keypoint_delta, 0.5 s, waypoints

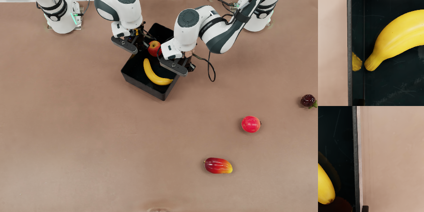R -118 940 630, 2 100 3, -86 0 51, 6. L 82 939 513, -1 100 -1, -86 -1 50, 5. Camera 1031, -2 94 34, 100 2 0

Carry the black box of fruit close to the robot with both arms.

R494527503493500496503500490 L494531500506500500498500506
